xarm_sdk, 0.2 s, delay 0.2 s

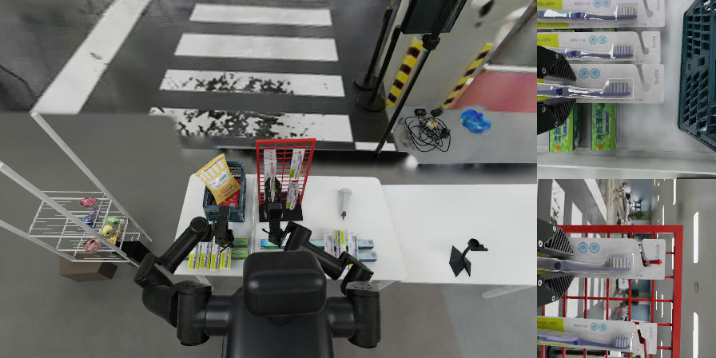R 558 15 420, 100 5 3, 5 -100 0, 21. L 373 232 103, 9 1 -100, 2 -100 0, 21. Camera -89 33 1429, 54 0 -84, 1 -100 1
right.set_servo_cartesian([557.5, 14.7, 419.5, -4.7, -88.4, -172.5])
right.set_gripper_position(167)
left.set_servo_cartesian([373.4, 231.8, 102.9, -179.8, -5.2, 1.2])
left.set_gripper_position(166)

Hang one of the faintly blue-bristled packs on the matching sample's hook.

right.set_servo_cartesian([557.6, 14.8, 419.7, -0.8, -88.4, -176.3])
right.set_gripper_position(293)
left.set_servo_cartesian([371.8, 230.9, 110.3, -180.2, -6.1, 1.1])
left.set_gripper_position(108)
